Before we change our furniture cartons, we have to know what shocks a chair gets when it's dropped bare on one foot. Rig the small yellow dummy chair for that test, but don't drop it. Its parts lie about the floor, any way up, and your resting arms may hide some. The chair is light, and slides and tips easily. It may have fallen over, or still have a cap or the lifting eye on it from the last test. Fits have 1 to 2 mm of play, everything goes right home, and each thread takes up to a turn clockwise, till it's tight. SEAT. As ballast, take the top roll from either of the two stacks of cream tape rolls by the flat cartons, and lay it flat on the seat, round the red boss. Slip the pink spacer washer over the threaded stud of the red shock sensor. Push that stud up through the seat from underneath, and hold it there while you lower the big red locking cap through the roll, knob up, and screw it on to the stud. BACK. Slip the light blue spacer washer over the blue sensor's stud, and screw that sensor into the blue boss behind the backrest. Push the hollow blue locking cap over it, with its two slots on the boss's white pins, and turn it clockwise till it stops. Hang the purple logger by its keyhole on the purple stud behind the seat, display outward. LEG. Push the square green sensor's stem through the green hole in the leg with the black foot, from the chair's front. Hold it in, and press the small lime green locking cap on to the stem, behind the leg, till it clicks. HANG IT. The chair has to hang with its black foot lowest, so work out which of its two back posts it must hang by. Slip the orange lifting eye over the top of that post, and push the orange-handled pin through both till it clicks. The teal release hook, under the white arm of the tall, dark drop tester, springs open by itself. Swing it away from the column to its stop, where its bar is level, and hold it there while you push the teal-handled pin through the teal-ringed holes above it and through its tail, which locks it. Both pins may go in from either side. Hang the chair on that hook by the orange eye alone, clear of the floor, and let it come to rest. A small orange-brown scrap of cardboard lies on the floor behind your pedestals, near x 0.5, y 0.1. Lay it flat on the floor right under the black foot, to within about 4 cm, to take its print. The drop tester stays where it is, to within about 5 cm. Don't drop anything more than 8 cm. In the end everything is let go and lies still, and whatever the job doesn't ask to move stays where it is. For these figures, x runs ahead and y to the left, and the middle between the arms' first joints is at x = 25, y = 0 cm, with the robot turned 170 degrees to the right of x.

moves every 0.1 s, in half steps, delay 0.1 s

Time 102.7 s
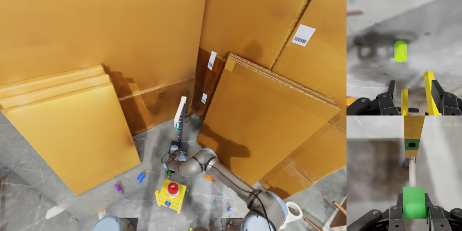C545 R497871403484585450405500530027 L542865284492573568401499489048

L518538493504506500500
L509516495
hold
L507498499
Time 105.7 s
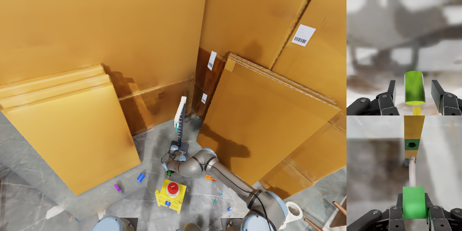C545 R497871403484585450405500530027 L545885295496571570400499495049

hold
L500500500500502500460
L500500500500502500460
L500500500500500500460
L500500500500500500467
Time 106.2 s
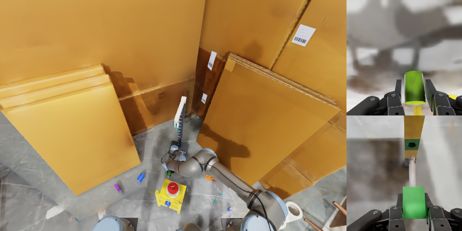C545 R497871403484585450405500530027 L545885295497571571400499496026

L500500500500500500474
L502500501500500500474
L500500500500500500474
hold
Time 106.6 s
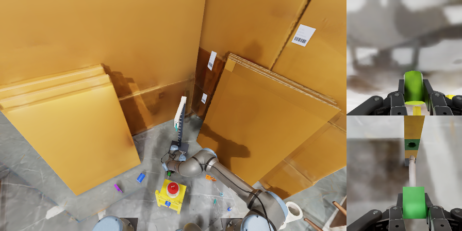C545 R497871403484585450405500530027 L545885295497571571400499496026

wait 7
L500478500
L500456500
L491420501496494498490
L484404502490488498490
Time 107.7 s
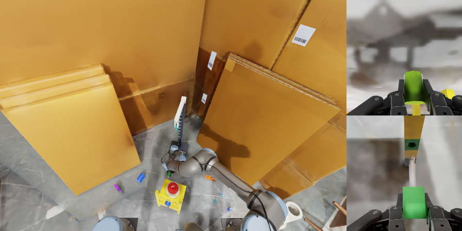C545 R497871403484585450405500530027 L544880295496571570400499496026

L449388507478468495490
L427388508468456493490
L407386508464444493490
L407386508462446492490
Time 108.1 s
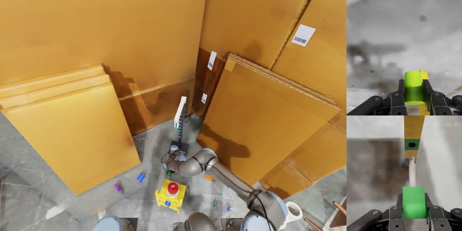C545 R497871403484585450405500530027 L533861295485581557403499475026

L405386509461444494490
L405386509462444492490
L407390508462444492490
L407392508462442492490
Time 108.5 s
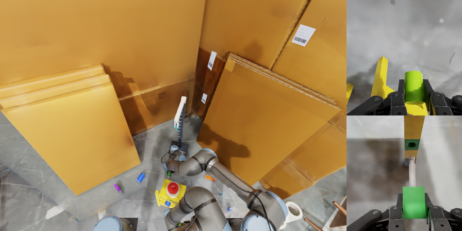C545 R497871403484585450405500530027 L515840297473592527418493444026

L410400511463442491490
L411406514463440491490
L412416517464438489490
L415422520462436488490
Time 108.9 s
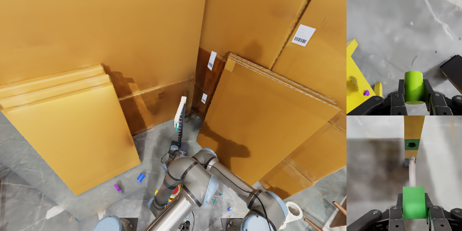C545 R497871403484585450405500530027 L498822298475597493443480420026

L416432523462434486490
L420438524463434484490
L421448527466430483490
L424452530466430483490
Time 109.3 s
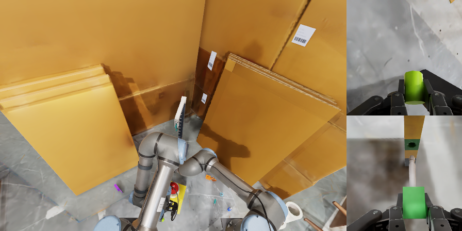C545 R497871403484585450405500530027 L481809303496592460482460410026

L427462534466428483490
L428468536465426481490
L429476539467424481490
L427478543467422481490
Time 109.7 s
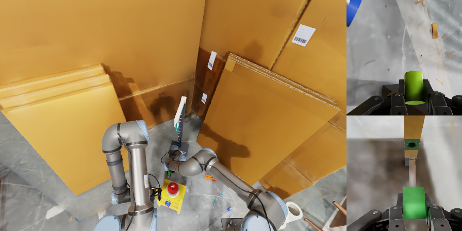C545 R497871403484585450405500530027 L469803308525581447513443419026

L436488547469426480490
L441498551471426481490
L457520560476432479490
L466534564479434478490
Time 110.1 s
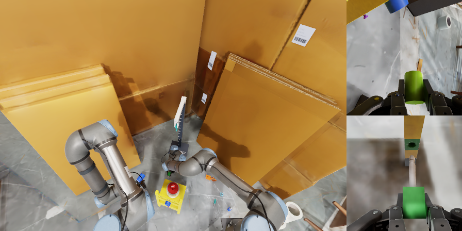C545 R497871403484585450405500530027 L458801317560565453538426445026

L486556572486438477490
L495570578490438478490
L513590586495442476490
L520602591499444478490
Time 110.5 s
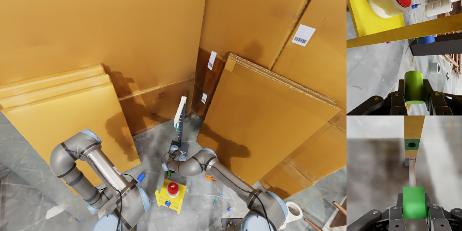C545 R497871403484585450405500530027 L455812330583551477543416468026

L529612595503448477490
L529612595502448479490
L531612594505452483490
L531612594506452485490
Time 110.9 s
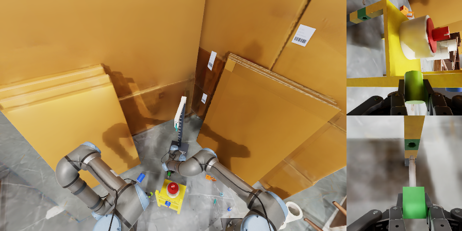C545 R497871403484585450405500530027 L461834350592537512539409483026

L533612595509456489490
L536612594509456489490
L547608577508464491490
L556604561508468492490
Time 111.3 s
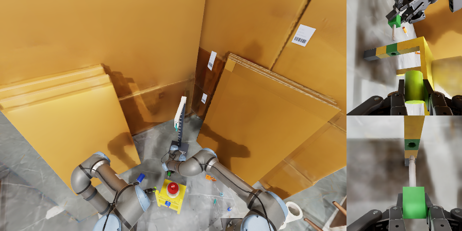C545 R497871403484585450405500530027 L467855368587529539537408488026

L576584520504482495490
L588566488501492498490
L579534473
L560514478
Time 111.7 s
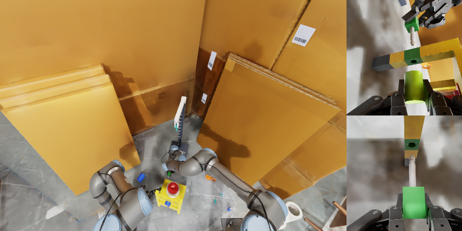C545 R497871403484585450405500530027 L480867369584527547536407489026

L530500491
L512502497
hold
hold
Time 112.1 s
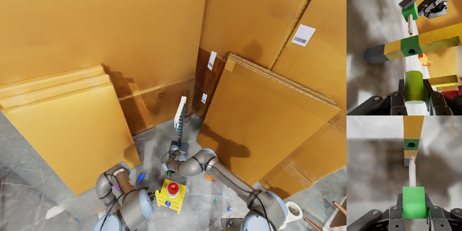C545 R497871403484585450405500530027 L486868367584527546536407489026

hold
R499500493499502502490
R496500485497502501490
R495500481495502502490
R493500482
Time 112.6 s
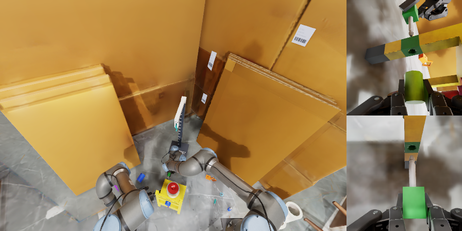C545 R496871401483584449405500531027 L486868367584527546536407489026

R497500488
R499502493
hold
hold
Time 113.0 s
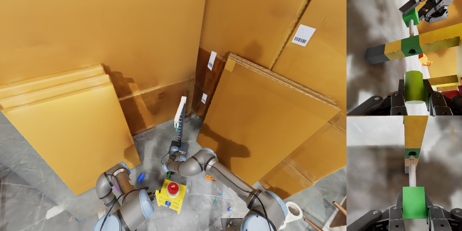C545 R496871399482584448405500531027 L486868367584527546536407489026

hold
R498500499
R496500498
R496500494
R495500491
R497500488
R495498487
R497498488
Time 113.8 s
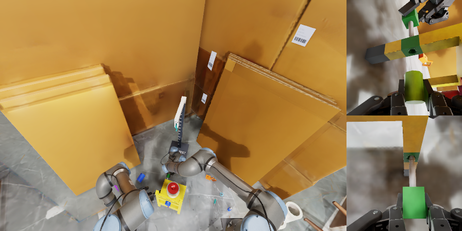C545 R495871398482584448405500531027 L486868367584527546536407489026

R494498489
R496500494
hold
hold
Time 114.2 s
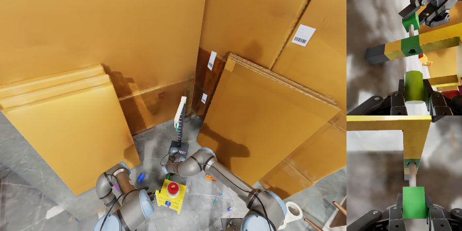C545 R494871396483584448405500531027 L486868367584527546536407489026

hold
R497500492
R496500485
R492500477
R492498477
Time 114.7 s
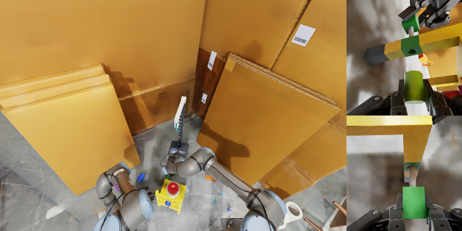C545 R494871394482584448405500531027 L486868367584527546536407489026

R491498475
R493500475
R492500477
R492500479498500499490
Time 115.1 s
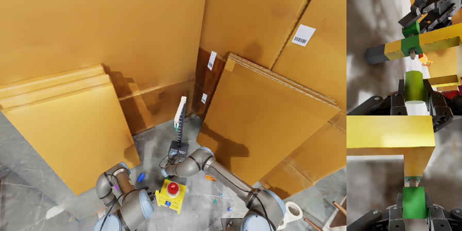C545 R492871390482584448405500531027 L486868367584527546536407489026

R495498487
R499500493
hold
hold
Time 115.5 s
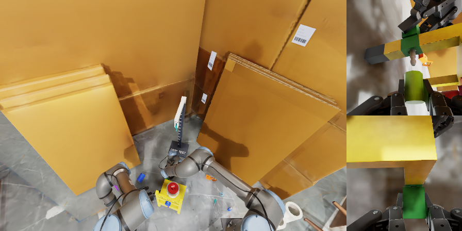C545 R491871387483583447405500531027 L486868367584527546536407489026

hold
L500500504
L502500510
L503500514
L503500514498498499490
L502500510
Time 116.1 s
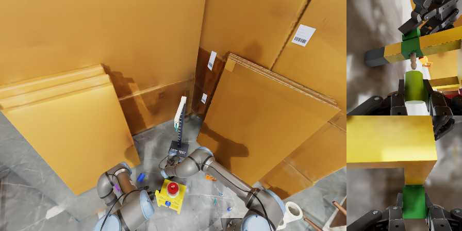C545 R491871387483583447405500531027 L486868369584527546536407490026

L501500503
hold
hold
hold
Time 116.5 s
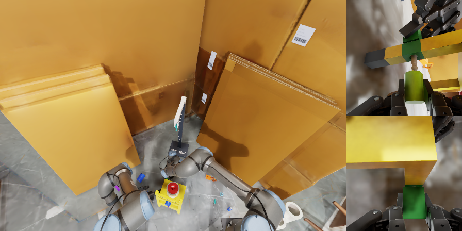C545 R491871387483583447405500531027 L486868370584527547536407490026

hold
L499498502
hold
L500498504
L501498507
L501500507
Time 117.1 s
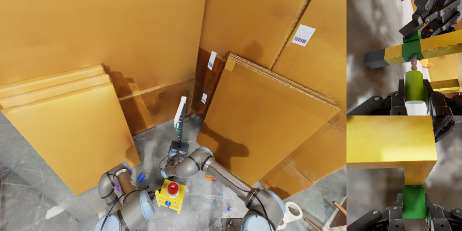C545 R491871387483583447405500531027 L486868370584527547536407491026

L501500507
L502500505
L502500505
L502502505
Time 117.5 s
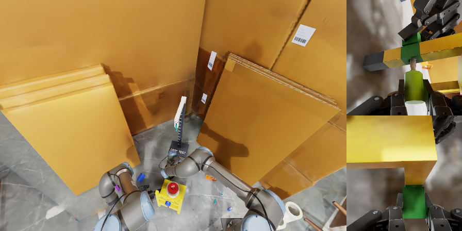C545 R491871387483583447405500531027 L487868371584527547536407490026

L502502505
L502502505
L502500505
L502502505
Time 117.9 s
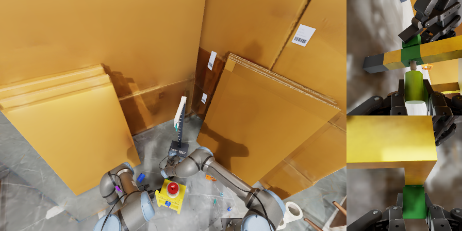C545 R491871387483583447405500531027 L487868372584527547536407490026

L503502503
L502502505
L502502505
L502502505
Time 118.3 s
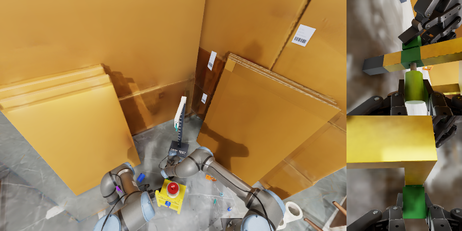C545 R491871387483583447405500531027 L487868373584527547536407490026

L503500503
L502500505
L502500505
L502502505
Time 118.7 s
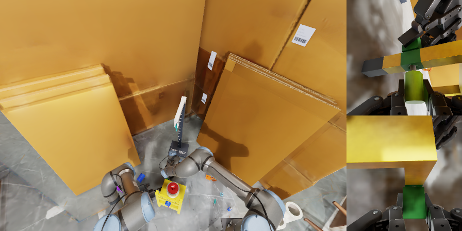C545 R491871387483583447405500531027 L487868374584527547536407490026

L503502503
L502502505
L502500505
L502500505
